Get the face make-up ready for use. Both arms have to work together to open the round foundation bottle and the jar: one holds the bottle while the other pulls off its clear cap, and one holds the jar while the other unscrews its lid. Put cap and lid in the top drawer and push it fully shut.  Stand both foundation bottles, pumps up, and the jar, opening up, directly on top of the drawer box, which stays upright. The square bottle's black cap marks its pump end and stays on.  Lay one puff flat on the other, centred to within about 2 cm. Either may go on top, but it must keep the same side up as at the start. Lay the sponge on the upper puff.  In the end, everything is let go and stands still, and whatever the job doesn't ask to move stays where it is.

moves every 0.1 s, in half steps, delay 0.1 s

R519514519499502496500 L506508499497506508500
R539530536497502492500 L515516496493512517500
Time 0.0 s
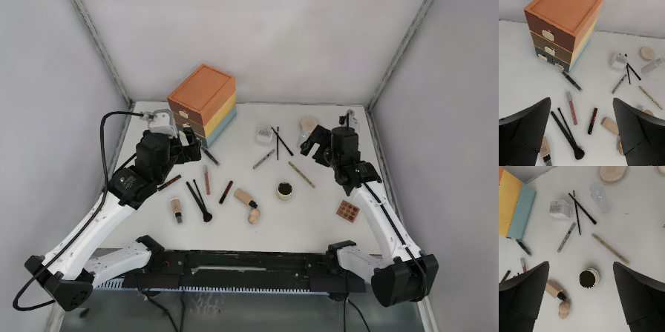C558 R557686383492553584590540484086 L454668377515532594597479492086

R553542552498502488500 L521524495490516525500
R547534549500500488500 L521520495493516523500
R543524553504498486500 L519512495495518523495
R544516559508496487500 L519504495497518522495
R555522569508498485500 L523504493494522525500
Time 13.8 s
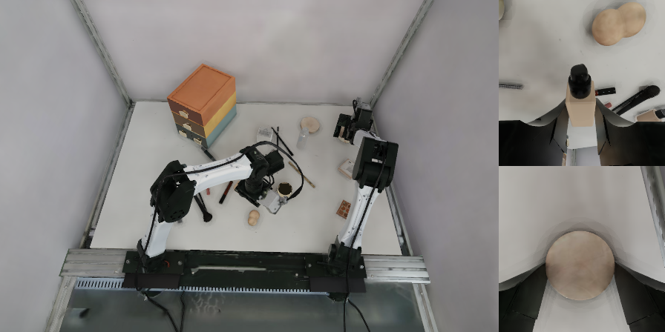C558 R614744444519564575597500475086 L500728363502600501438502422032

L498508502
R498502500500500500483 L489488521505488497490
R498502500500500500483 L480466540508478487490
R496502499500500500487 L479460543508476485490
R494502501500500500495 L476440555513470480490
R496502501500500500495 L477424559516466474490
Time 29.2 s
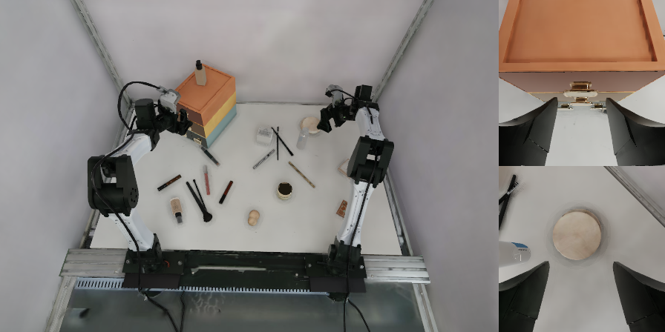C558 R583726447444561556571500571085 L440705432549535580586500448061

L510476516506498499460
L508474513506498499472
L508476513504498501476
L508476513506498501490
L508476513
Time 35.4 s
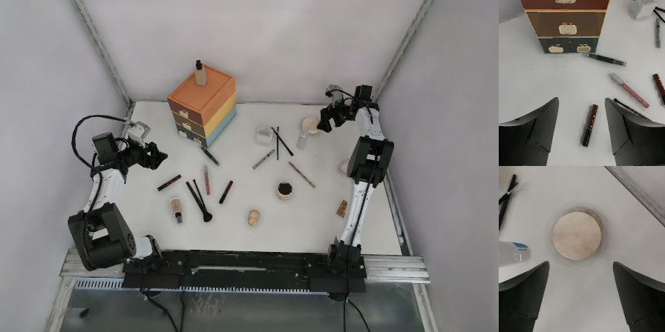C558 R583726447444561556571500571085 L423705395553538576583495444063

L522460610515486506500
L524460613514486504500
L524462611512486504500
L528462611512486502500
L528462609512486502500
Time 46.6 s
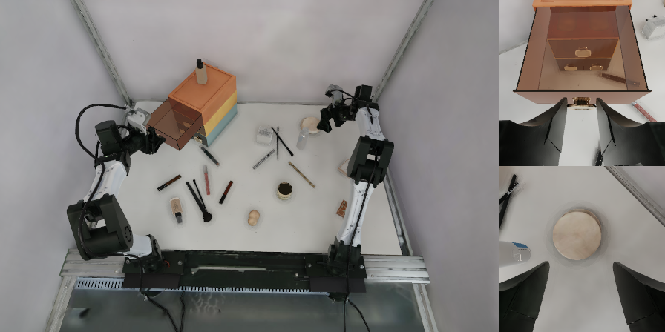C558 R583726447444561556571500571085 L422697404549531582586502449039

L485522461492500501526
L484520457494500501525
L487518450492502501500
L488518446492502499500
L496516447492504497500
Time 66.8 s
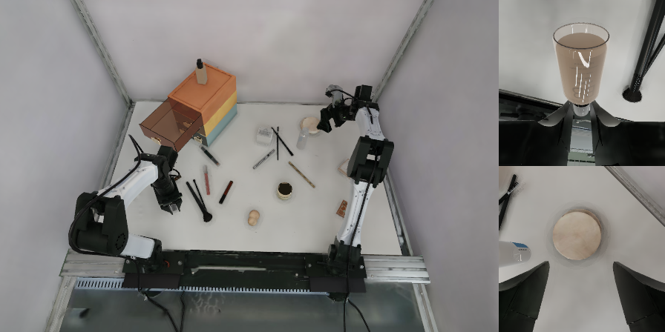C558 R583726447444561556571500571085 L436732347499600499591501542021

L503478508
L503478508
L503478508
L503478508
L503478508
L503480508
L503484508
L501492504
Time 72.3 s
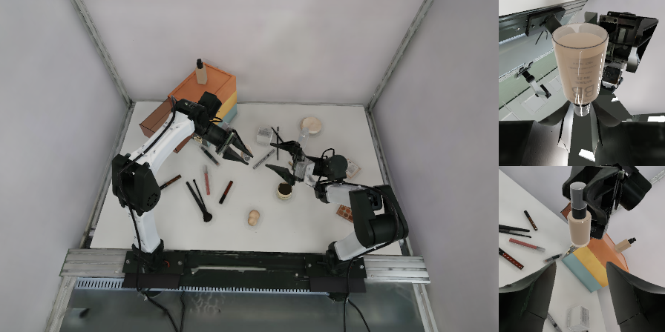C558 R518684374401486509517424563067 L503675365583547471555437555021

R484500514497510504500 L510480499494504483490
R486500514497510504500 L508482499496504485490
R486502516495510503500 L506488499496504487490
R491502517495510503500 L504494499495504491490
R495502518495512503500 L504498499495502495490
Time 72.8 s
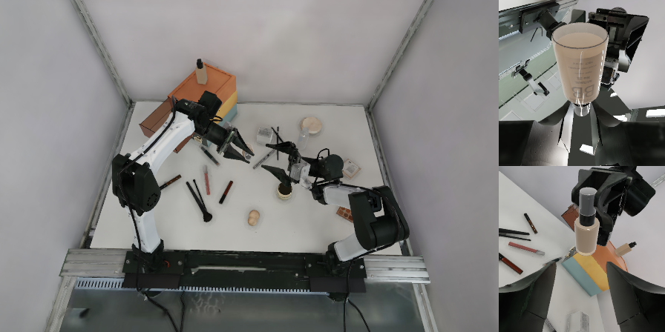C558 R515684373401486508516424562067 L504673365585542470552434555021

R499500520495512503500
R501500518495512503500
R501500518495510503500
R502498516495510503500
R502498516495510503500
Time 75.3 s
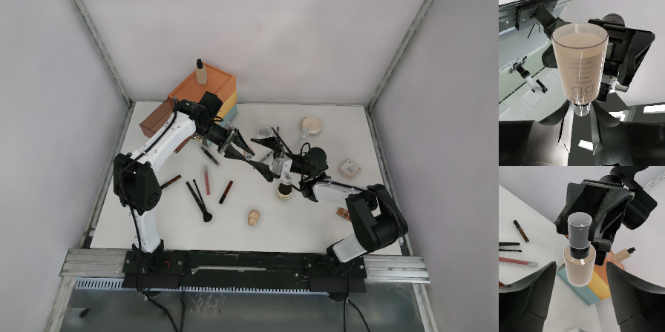C558 R502680376402484512520424562067 L504673365586540468551434556021

R486510514
R490508513
R494510511498500500460
R495508509498500500460
R495508509498500500460
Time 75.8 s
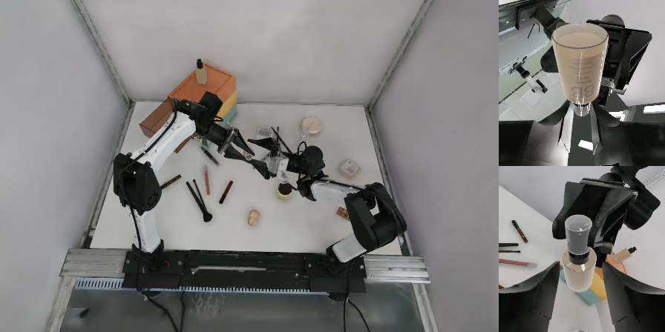C558 R500681376402485513520425563047 L504673365586540468551434555021

R497504510502500502465
R495502509502500502465
R495502509502500502465
R495514523 L498488484
R496528538 L498474469
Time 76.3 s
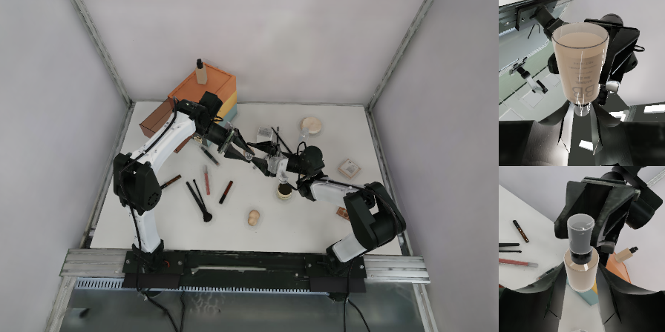C558 R500681377402485513520425563037 L504673365586540469551434555021

R496526538 L498474469
R498528542 L503458454
R501526545 L505440442499504494490
R503532551498506500490 L506432434497506493490
R507532550494508497490 L508434434495508491490
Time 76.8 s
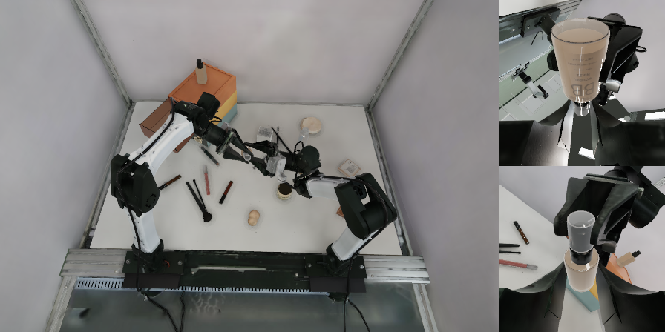C558 R498684379402483509519424563037 L503674365585543472552435556021

R506522539 L506446446497506492490
R506502529506504503490 L494464473
R507500531508502503490 L490474482
R508506529508502503490 L490472482
R508504529508502503490 L491472480
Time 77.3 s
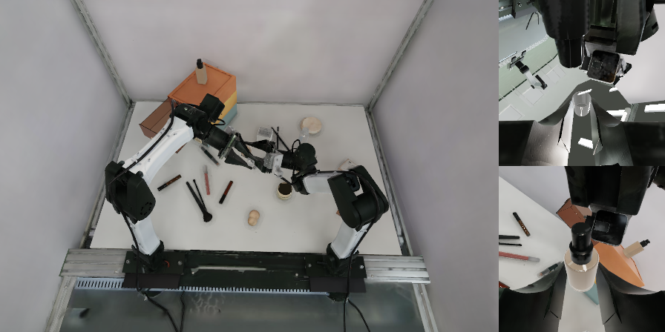C558 R498690384402486512518427566037 L505667356585540466552435556021

R508496525510502503490 L491470480504498499490
R507492521512500504490 L494474485506498499490
R508488515512500504490 L496480489506498499490
R508488513510500503490 L495482491506498499490
R507488509510500503490 L493484493506498499490
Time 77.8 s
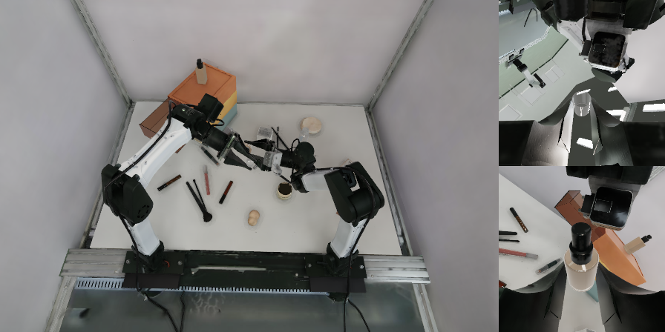C558 R498692387402487514519428566037 L505666354586540466552436557021

R507488509510500503490 L493484493507498497490
R507488509510500503490 L493484493507498497490
R507488509510500503490 L493484493508498497490
R507488509510500503490 L495484495508498497490
R507488509510498503490 L495484495508498497490
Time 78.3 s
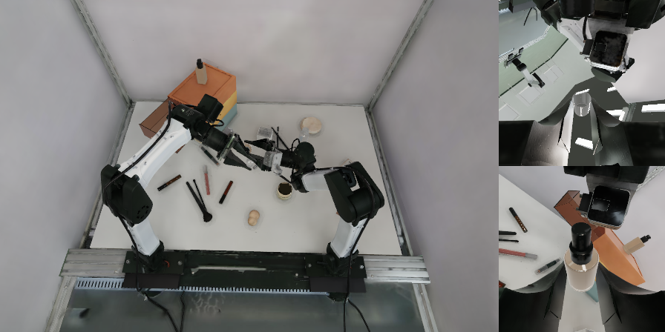C558 R498692387402486514520427566037 L505665354586540466552437557021

R503492505506498503490 L494484497508498497490
R500496498 L495484495508500497490
R499500494 L495484495508500497490
R497502493 L495484495508500497490
R497502493 L495484495508498497490
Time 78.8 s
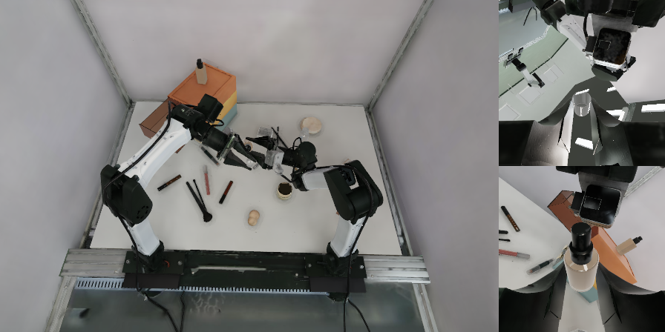C558 R499690389402484514522425562037 L505665354586539467552437558021

R497504493 L495484495508498497490
R497504493 L495486495508500497490
R497504493 L496488497508500497490
R497504493 L496490499506500499490
R499504494 L496490499506498499490
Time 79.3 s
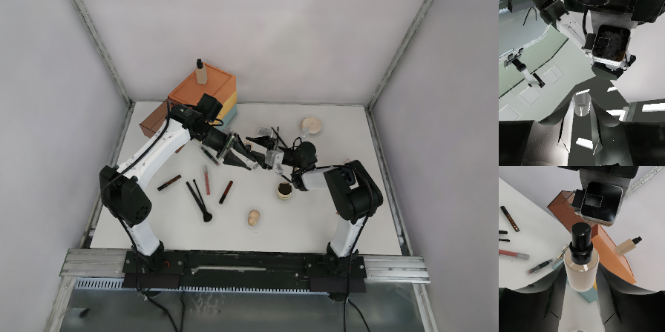C558 R499690389402484514522425562037 L505665354586539467551436557021

R499504496 L496490499506500499490
R499504496 L496490499506500499490
R499504496 L496490499506500499490
R498504498 L496490499506500499490
R498504498 L496490499506500499490
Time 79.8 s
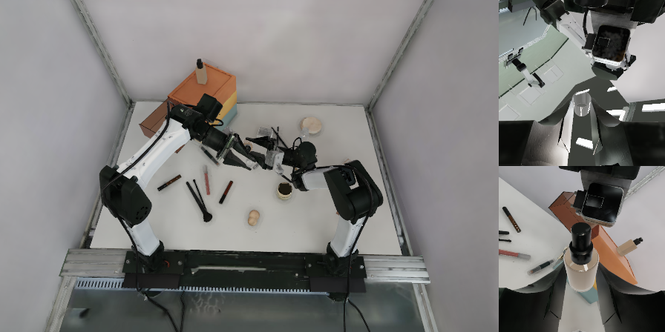C558 R499690388402484513521425562037 L505665354586539467552436557021

R498504498 L498490500506498499490
R498504498 L498492500506498499490
R498504498 L498494500506498499490
R498504498 L498494502
L498496502
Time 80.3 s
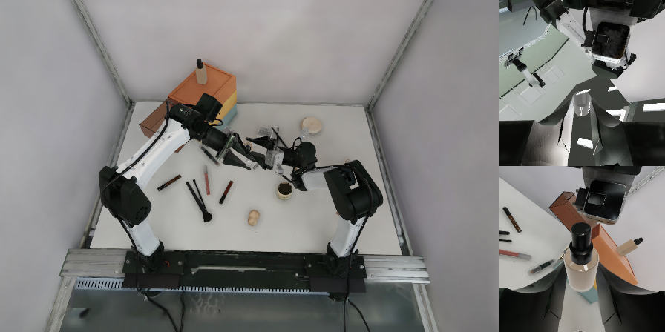C558 R499690388402484513521425563037 L504664353586539467551436557021

hold
hold
hold
R484490524488508502490 L479500519520496499490
R469478548477514507490 L461504535535496499490
R468478552475516506490 L461506535535496499490
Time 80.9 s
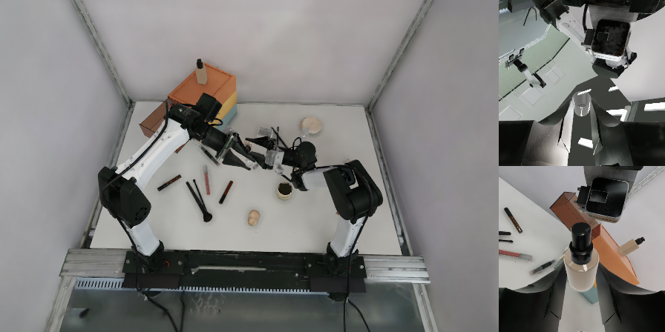C558 R499690389402484513521426564037 L504664354586539468551433555021

R462480565467524507490 L449510545540494502490
R461490571456528508490 L445514542544496504490
R466496568459526506490 L452514535538498506490
R465492576458528508490 L446514540541498508490
R464492578454530507490 L443518542543498510490
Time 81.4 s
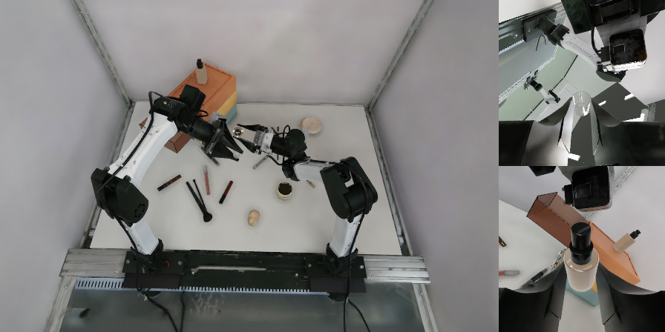C558 R491683399405481525531437572037 L495664362588544481548422540021

R470494568461528506490 L452518537537498510490
R465488572460528508490 L445522544539498512490
R465488574458530508490 L443524544540500514490
R468492568463528507490 L450520539536500513490
R465490570462530509490 L447524547538500514490
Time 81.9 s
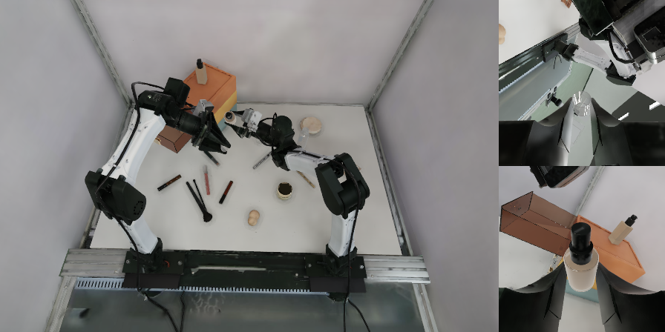C558 R484679412410483540544454578037 L486664368587550494550416520021

R465488570460530508490 L444530548538500518490
R468490564465528507490 L451528545534500515490
R466486568464530509490 L444528552536500517490
R466486568462530509490 L443530554536500519490
R469488562466528509490 L448528551532500519490
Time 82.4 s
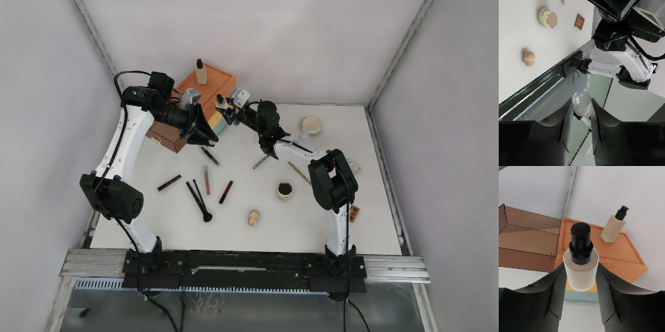C558 R476675423418487555557472577037 L476665375584554507554416501021

R466486564466530509490 L443530556533500521490
R466488566464532509490 L441536558533500523490
R469486562469530507490 L445536555529500522490
R466494564469530507490 L441536560531500525490
R464508565469530507490 L438534564532502527490
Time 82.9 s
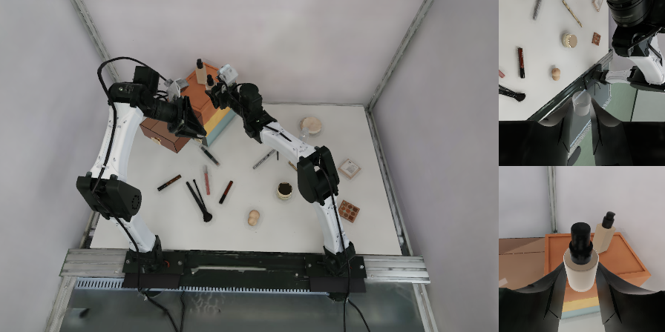C558 R468669436428491569569488571037 L467666383579558520561423483021

R469512558473526506490 L443530560529500524490
R473542547477520503490 L434534565532500529490
R479572533480514497490 L427536568534500533490
R487558520486510496490 L441530560528502528490
R490548513492506497490 L435530567532502531490
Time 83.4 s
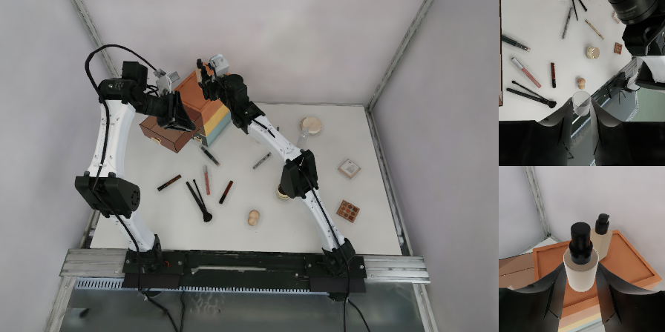C558 R462673447437497577577499563037 L457667391571563531570436468021

R491534505 L431532571533502535490
R492502501 L440530562526500530490
R492502503 L431528571530500533490
R489510504 L426528578531500537490
R490504502506502503490 L437526570526500532490
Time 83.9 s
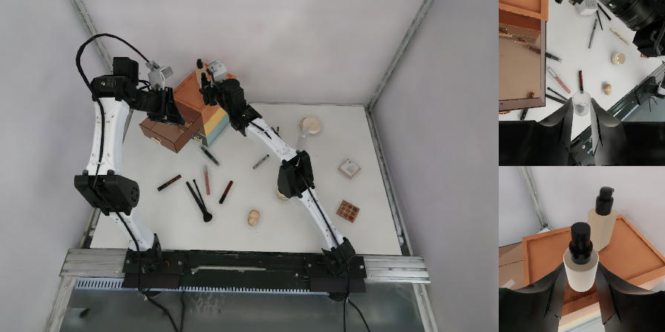C558 R461682449438503578578500562037 L447669398562567541578454458021

R492492501507502505490 L428528574529500537490
R494490499506502503490 L424528576529502539490
R494490499506502503490 L434524567525500534490
R494490497 L429524572525500536490
R494490497 L433526569521500535490
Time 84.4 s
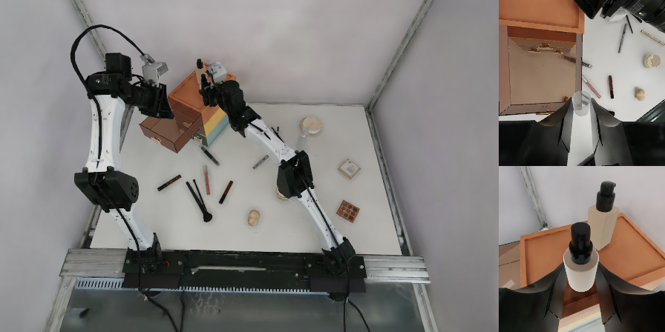C558 R460683450438502578578500562037 L437670406551569551583475450021

R494490497 L434524567521500535490
R494490497 L443522560516498529490
R494490497 L454530550513496522490
R494490497 L463534543510496518490
R494490497 L468540538508496515490
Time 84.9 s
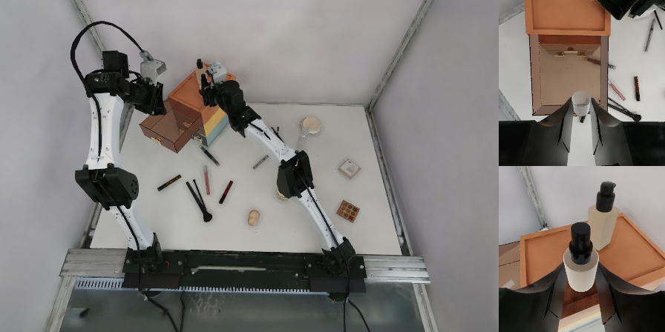C558 R460683450438502578578500562037 L430672412542571557584492447021

R494490497 L469542532504496513490
R494490497 L472534528506496511490
R494492497 L472524526508496511490
R496494497 L474524524509496509490
R498496498 L475518521509494509490
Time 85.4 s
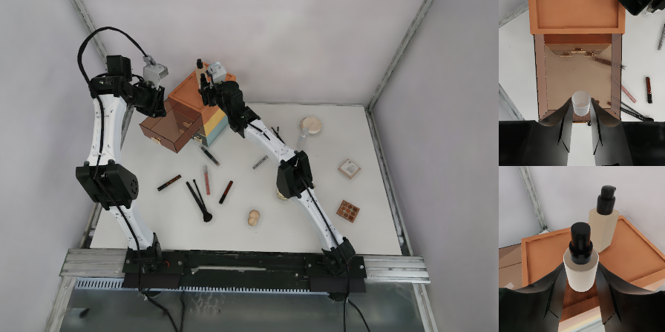C558 R460682449438500579579500562037 L428678415540572556584496446021

R502496500 L477510517509494509490
R504494503 L480502515509494507490
R504494501 L480498513507494507490
R504496501 L482500512505494507490
R502496500 L482502510505494507490
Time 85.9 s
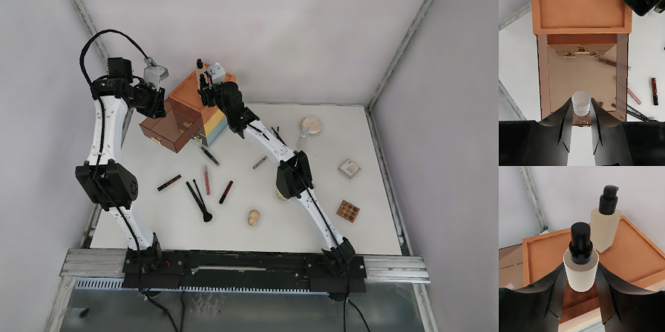C558 R459682449438499579579500562037 L428680416539572558584498446021

R504496501 L482502510505494505490
R504494501 L484502510505496505490
R502494500 L484502510503496505490
R504494501 L484502510503496505490
R502494500 L484502510503496505490
R504494501 L485502508503494505490
R504494501 L485502508503494505490
R504494501 L485502508503494505490
R502494500 L485502508503494505490
R502494500 L485502508503494505490
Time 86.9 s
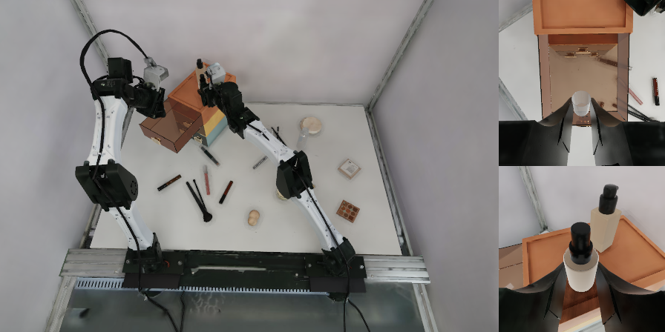C558 R459683449438499579579500562037 L427680417538572558584499446021

R504494501 L485502508503496505490
R502494500 L489500506
R504494501 L493500505
R502494500
R502494500
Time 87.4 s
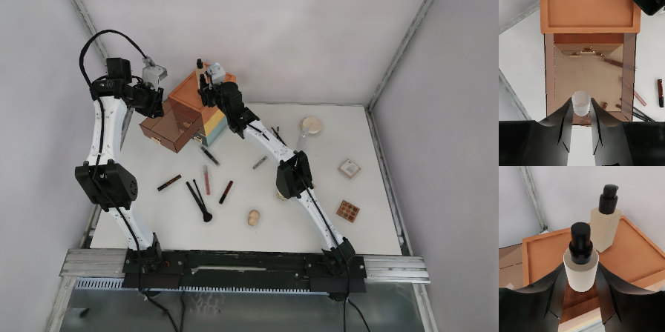C558 R459683449438499579579500562037 L425680418536572560585501448021

R504494501
R504494501
R502494500
R502494500
R504494501
R502498500 L503530505487500506490
R502506500 L506558511476498515490
R502510500 L510584514467498517490
R504512501 L512606516461500518490
R504512499496500497537 L511606506466500513490
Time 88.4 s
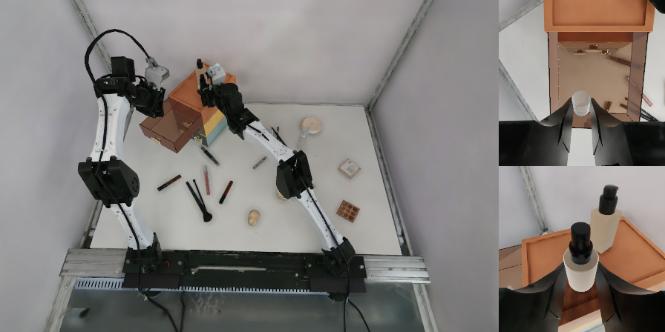C558 R459683450438498579579500562037 L424682419531575558586504449021

R507512497495500495537 L504590499476500509490
R507514497493500493535 L503564494487500504490
R507510497493500493500 L505556497493500503490
R507502497495500495500 L506536503
R507502497495500495500 L507520507
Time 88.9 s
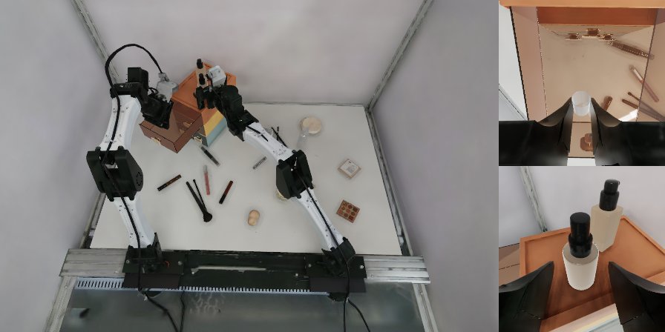C558 R459684450438496579579500562073 L425701419527585545586500449021

R514492484495500495500 L507504507506502501522
R524482473495500495500 L509494505506502501522
R539464455495500495500 L510492503504502501520
R549436439 L510494499
R557426430498500500500 L509470495
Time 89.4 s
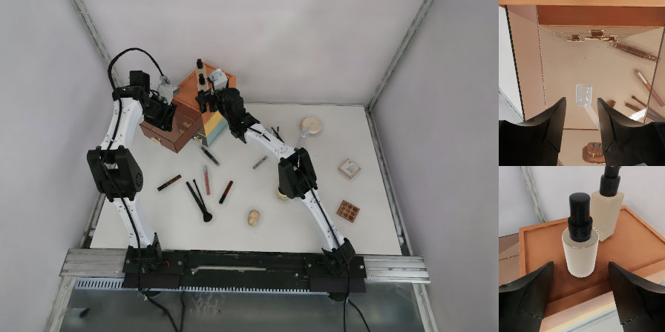C558 R461687447438501579579500562073 L425703420526585546586501449042

R561416426500500502500 L507444493
R551416439 L507434491
R553438443491504505500 L507416491505502497500
R555468445477506505500 L507428481503502492500
R551496453469506502500 L508446475497504492500
